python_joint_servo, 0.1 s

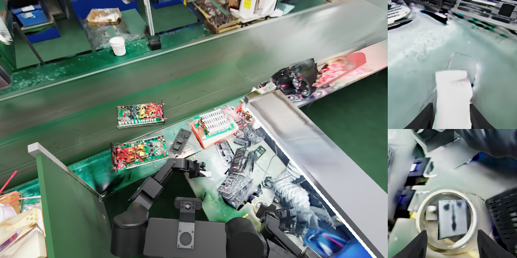R joints 51 62 -8 -143 -70 -66 25, 188 -415 90, 53 -26 -81, -45 -89 -1, 47. L joints 30 -8 -37 72 27 -59 -42, 404 -83 15, 0 -80 -60, -100 1 -1, 32. Camera -86 -9 1227, 56 0 -83, 5 -100 3
right.servo_j([0.898, 1.086, -0.144, -2.491, -1.217, -1.153, 0.429])
right.gripper.move(0.047)
left.servo_j([0.531, -0.134, -0.640, 1.248, 0.480, -1.024, -0.731])
left.gripper.move(0.032)

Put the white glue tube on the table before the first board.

left.servo_j([0.522, -0.145, -0.626, 1.311, 0.538, -0.988, -0.804])
left.gripper.move(0.022)
